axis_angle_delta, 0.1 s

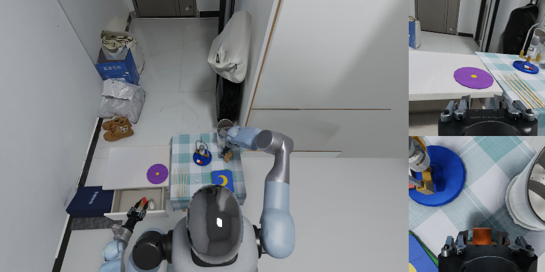R 591 -128 30, 11 13 -98, 76 -65 0, 52. L 287 371 80, 88 -32 -34, -27 -95 18, 43. Camera -81 20 1327, 54 -1 -84, -5 -100 -2

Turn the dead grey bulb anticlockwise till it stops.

right position: -0.1 0.0 -0.1; rotation: 0.54 0.48 0.69 0.1; gripper: 5.2
left position: 1.6 -1.8 1.2; rotation: -0.37 -0.14 -0.92 2.6; gripper: 4.3
